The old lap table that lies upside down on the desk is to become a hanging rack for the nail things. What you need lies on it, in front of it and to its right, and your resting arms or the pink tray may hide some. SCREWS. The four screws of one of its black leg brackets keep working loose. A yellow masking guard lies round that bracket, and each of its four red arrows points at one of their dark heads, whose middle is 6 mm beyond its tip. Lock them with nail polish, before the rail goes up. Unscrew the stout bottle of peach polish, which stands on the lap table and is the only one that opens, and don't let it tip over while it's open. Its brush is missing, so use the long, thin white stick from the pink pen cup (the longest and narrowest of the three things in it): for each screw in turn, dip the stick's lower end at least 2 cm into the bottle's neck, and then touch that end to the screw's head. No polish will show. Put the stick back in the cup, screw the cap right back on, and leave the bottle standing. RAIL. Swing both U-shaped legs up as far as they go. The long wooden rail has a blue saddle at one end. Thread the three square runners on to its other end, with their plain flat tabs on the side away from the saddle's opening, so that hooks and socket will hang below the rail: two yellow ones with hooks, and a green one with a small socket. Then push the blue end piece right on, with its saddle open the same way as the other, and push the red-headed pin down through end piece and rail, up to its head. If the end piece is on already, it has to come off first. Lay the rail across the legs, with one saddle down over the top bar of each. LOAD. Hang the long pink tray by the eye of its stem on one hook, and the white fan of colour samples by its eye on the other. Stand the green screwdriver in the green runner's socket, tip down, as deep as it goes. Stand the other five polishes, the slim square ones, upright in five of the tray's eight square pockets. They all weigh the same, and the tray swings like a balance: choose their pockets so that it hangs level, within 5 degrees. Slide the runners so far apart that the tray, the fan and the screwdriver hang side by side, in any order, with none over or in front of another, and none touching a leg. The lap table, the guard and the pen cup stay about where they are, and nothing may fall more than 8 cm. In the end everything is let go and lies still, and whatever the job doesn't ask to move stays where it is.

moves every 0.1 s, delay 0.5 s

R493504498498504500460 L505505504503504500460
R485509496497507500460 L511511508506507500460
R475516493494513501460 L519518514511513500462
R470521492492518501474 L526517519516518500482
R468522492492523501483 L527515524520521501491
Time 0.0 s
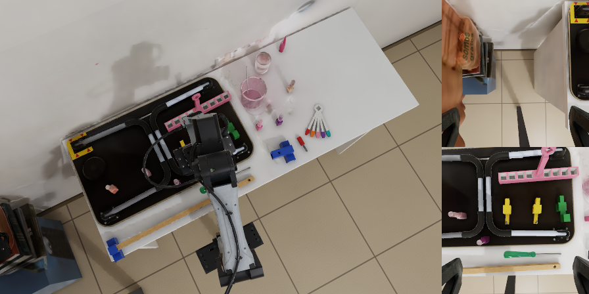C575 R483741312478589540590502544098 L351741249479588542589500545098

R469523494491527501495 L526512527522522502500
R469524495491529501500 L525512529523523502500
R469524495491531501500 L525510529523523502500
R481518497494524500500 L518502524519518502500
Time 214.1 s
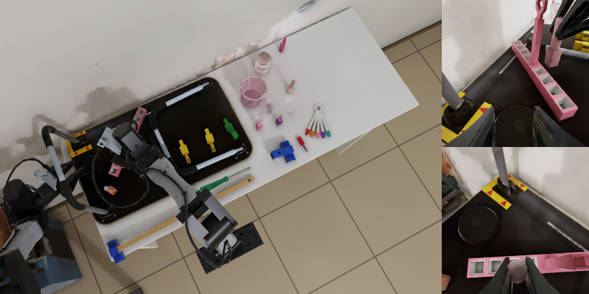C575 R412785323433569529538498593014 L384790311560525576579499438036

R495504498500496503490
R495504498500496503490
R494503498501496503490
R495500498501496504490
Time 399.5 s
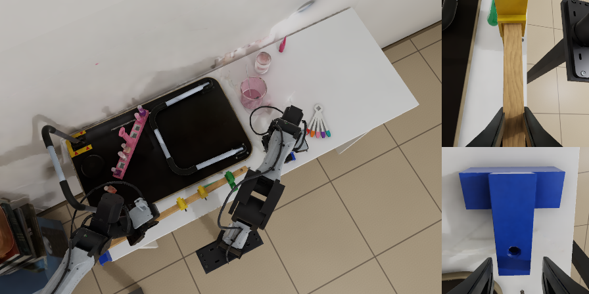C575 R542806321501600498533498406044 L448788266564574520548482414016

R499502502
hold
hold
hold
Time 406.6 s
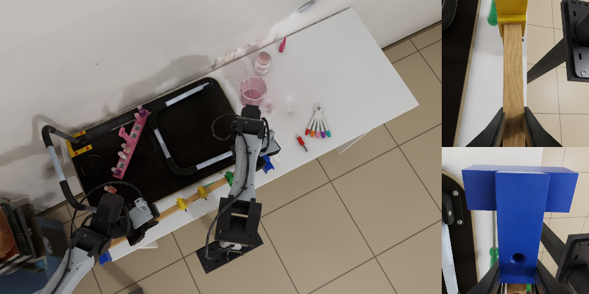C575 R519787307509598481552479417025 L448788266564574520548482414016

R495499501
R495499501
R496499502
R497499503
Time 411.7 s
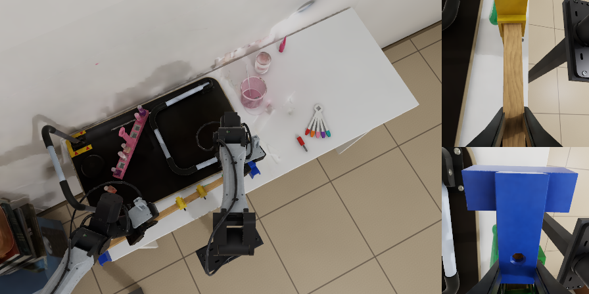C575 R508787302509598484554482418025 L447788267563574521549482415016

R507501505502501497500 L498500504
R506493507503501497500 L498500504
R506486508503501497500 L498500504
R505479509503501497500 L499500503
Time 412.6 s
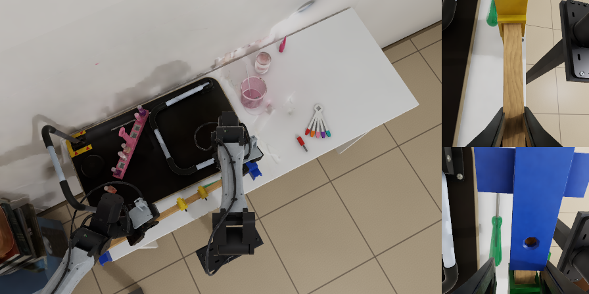C575 R506784302507598483555482418040 L448788267565573521548482414016

R530501525496484500495
R531504526497480501495
R532506526497477501500
R527504521498480501500
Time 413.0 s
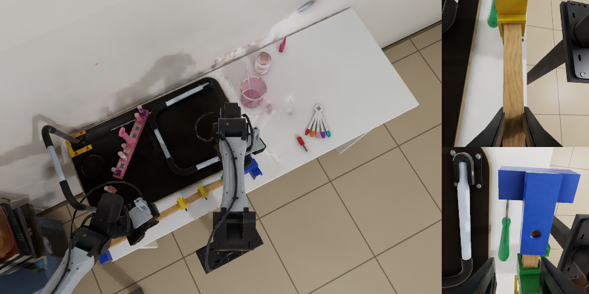C575 R510778309507599485557484419037 L448788266564574520548482414016

R527505519499477501500
R527507516499474502500
R530508518499472503500
R532510521499471503500
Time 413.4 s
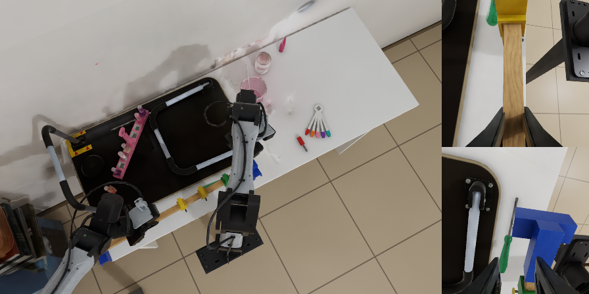C575 R518780317507598483566483427031 L448788266564574520548482414016

R532511522499469503500
R532511521499469503500
R532510521499468503500
R532510520499469503500
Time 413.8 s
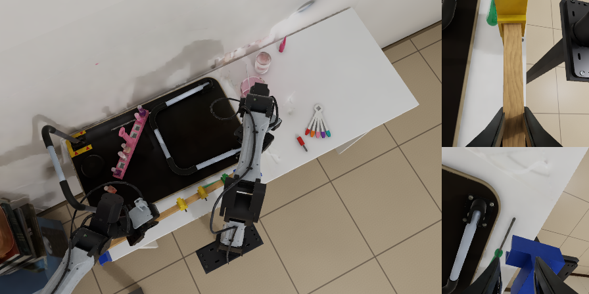C575 R527783322507598481582484445031 L448788266564574520548482414016

R533511521499469503500
R533511520499469503500
R534512521499469503500
R534512521499469504500
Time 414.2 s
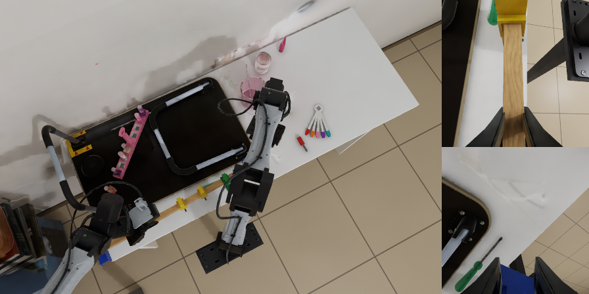C575 R536787328507598481594487469031 L448788266564574520548482414016

R534512521498469504500
R533513519497469504500
R532513516496469504500
R528512511495470504500
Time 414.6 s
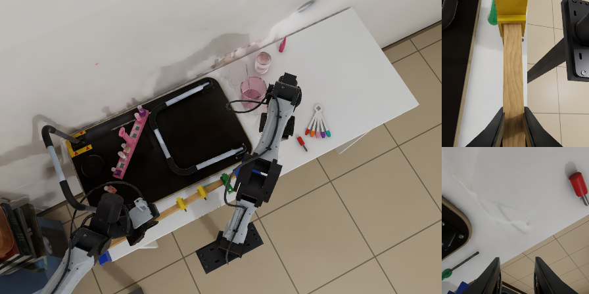C575 R545791334508598481599491495031 L448788266564574520549482414016

R520508506496477504500
R517507498496481504500
R514507494496484503500
R515508493496486503500
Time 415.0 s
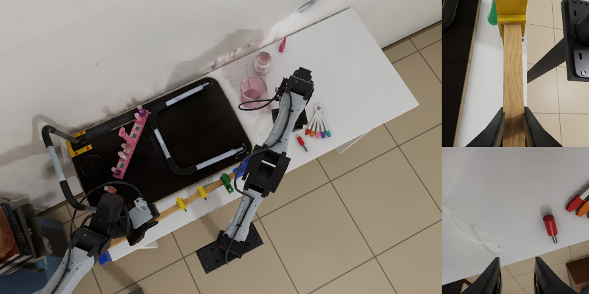C575 R555795341510598484598493518031 L448788266564574520549482414016

R513509494497489502500
R511509495498491502500
R508508495499493501500
R507508494499495501500
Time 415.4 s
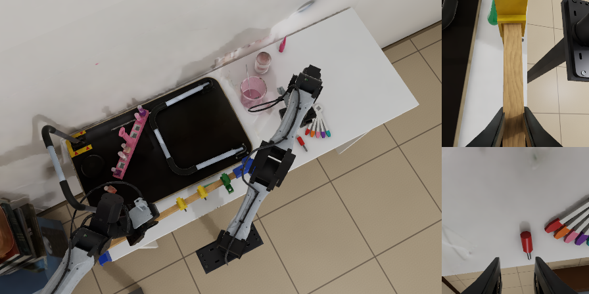C575 R561798343510598483592497538031 L448788266564574520549482414016

R508507493500496500500
R509502495501496499500
R509499496502496499500
R507492500504497498500
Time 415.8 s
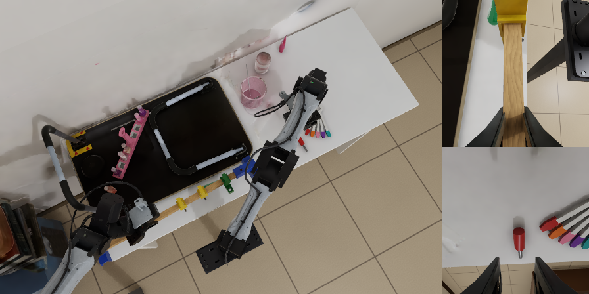C575 R563800341510598482590499544031 L448788266564574520549482414016

R506490502504497498500
R505487502504498498500
R505486502504498498500
R504485502504499498500
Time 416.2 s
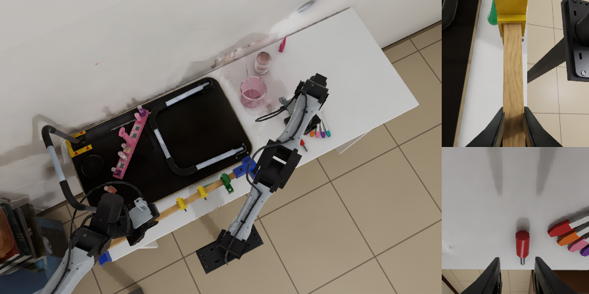C575 R565805338508597478589503546031 L448788266564574520549482414016

R504485502504499498500
R504487502503499498500
R503491501
R502497500
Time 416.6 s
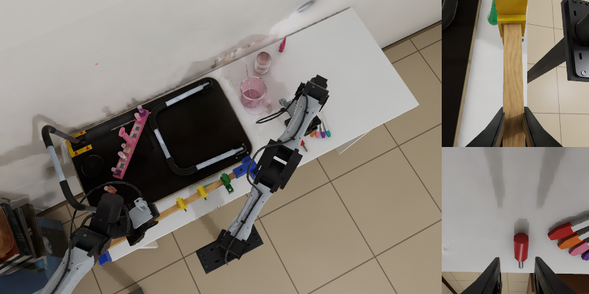C575 R565806338508597478588503547031 L448788266564574520549482414016

R501500501
R500500501
hold
hold
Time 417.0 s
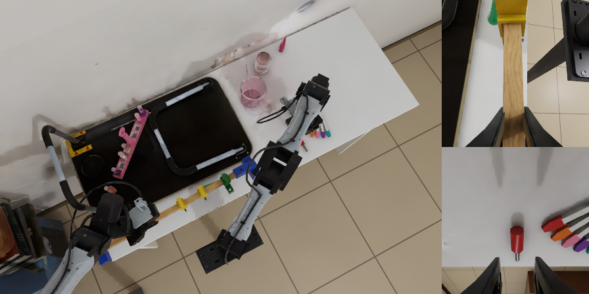C575 R566802339510598482588500548031 L448788266564574520549482414016

hold
R499502499
R499502499
R499502499
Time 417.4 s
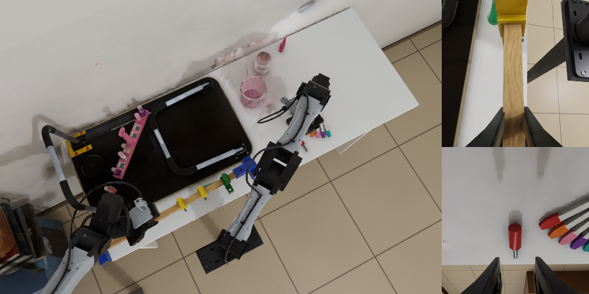C575 R566802339510598482588499548031 L448788266564574520549482414016

R500511498
R501518497
R501524496500499501500
R502517498
R504513500
R505509503503500499500
R503510501
R503509500
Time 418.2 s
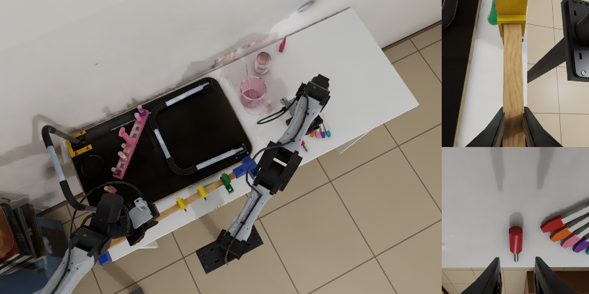C575 R566806338510598480588501548031 L448788266564574520549482414016

R502510499
R502509499
R502509499
R502506500
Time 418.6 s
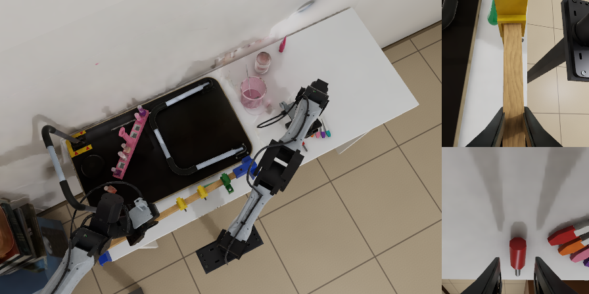C575 R566809337510598481588501548031 L448788266564574520549482414016

R502503501
hold
hold
hold
